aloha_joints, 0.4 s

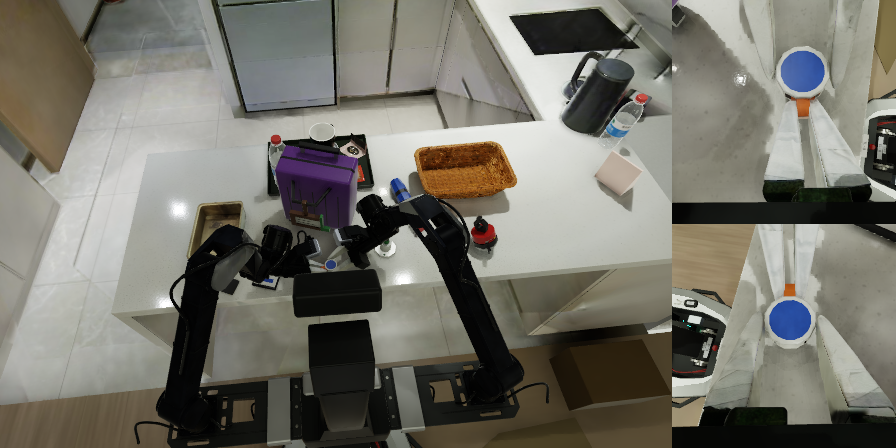R joints 25 144 -89 16 50 -70, 353 -8 41, -17 79 -59, 98 21 -1, 35. L joints -30 133 -53 -30 -33 36, 344 32 40, 16 -75 -65, -97 -23 2, 8. Camera -155 9 1018, 55 -3 -83, -9 -100 -2
[-0.519, 2.320, -0.927, -0.516, -0.578, 0.636, 0.08, 0.438, 2.519, -1.547, 0.288, 0.877, -1.222, 0.36]

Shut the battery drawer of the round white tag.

[-0.527, 2.324, -0.938, -0.511, -0.585, 0.636, 0.00, 0.441, 2.514, -1.534, 0.268, 0.884, -1.217, 0.57]
